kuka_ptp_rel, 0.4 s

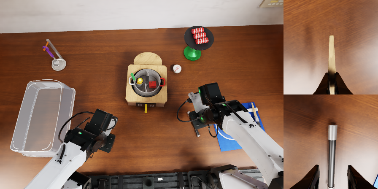R joints 9 78 42 -46 -1 -7, 235 -209 61, 16 5 -99, 29 -96 0, 34. L joints -24 66 31 -45 -2 -4, 170 170 46, 15 -6 -99, -38 -93 0, 7. Camera 67 26 796, 36 -1 -93, -4 -100 0

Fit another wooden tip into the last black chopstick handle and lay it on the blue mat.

R: PTP_REL {A1 0.33, A2 2.65, A3 -1.93, A4 2.33, A5 0.26, A6 0.84}
R: GRIP(34.5)
L: GRIP(0.0)
